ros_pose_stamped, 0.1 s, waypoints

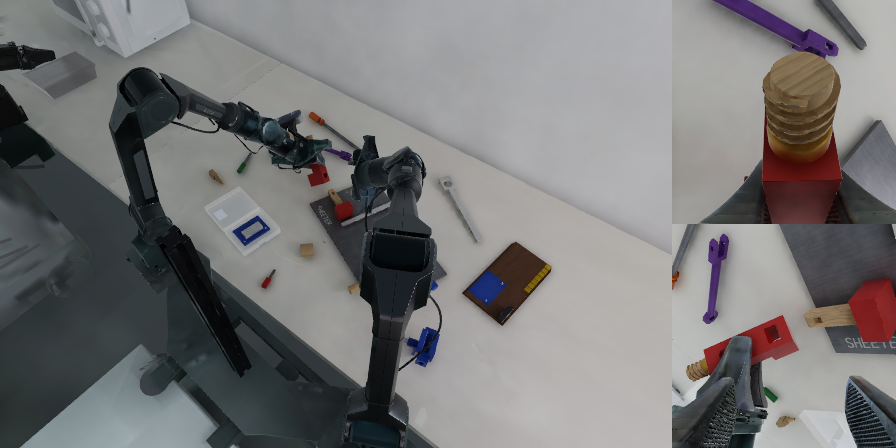R 379 64 148, 16 66 -74, -64 -50 -59, 59. L 405 209 77, 58 -16 -80, 48 -72 50, 24. Camera -153 -356 907, 44 39 -81, 67 -75 0
right_pose: {position: {x: 0.3786, y: 0.0639, z: 0.1477}, orientation: {x: -0.865, y: 0.346, z: 0.051, w: 0.359}}
right_gripper: {position: 0.0590}
left_pose: {position: {x: 0.4045, y: 0.2090, z: 0.0774}, orientation: {x: 0.891, y: 0.323, z: 0.260, w: 0.184}}
left_gripper: {position: 0.0240}

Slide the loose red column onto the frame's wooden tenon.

right_pose: {position: {x: 0.3781, y: 0.0643, z: 0.1474}, orientation: {x: -0.864, y: 0.348, z: 0.052, w: 0.361}}
right_gripper: {position: 0.0598}
left_pose: {position: {x: 0.4063, y: 0.2052, z: 0.0872}, orientation: {x: 0.901, y: 0.094, z: 0.398, w: 0.144}}
left_gripper: {position: 0.0000}
